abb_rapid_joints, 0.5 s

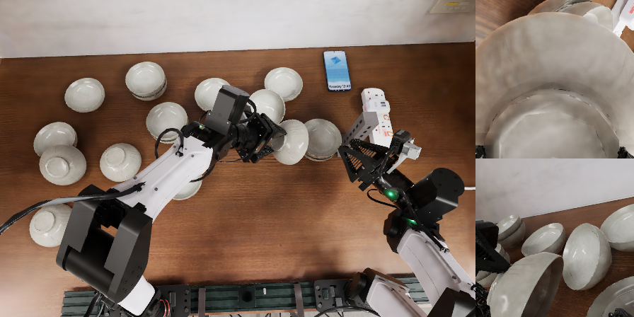R joints -25 70 16 43 -62 21, 313 -229 195, 79 60 -9, 49 -71 -50, 51. L joints -31 106 72 -14 35 -76, 358 -71 146, 18 -77 -62, 45 -50 74, 57. Camera 66 24 793, 36 0 -93, -4 -100 -1
T_ROB_R: MoveAbsJ [-25.2,69.8,16.2,42.7,-61.7,20.5], vmax, fine, tool0;
T_ROB_R: g_MoveTo 51.4;
T_ROB_L: MoveAbsJ [-31.0,106.0,71.9,-14.2,34.5,-76.0], vmax, fine, tool0;
T_ROB_L: g_MoveTo 56.5;

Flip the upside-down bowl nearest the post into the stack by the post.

T_ROB_R: MoveAbsJ [-18.3,79.0,21.1,54.7,-76.1,-0.3], vmax, fine, tool0;
T_ROB_R: g_MoveTo 51.5;
T_ROB_L: MoveAbsJ [-21.6,114.6,64.6,37.7,66.8,-86.0], vmax, fine, tool0;
T_ROB_L: g_MoveTo 15.4;
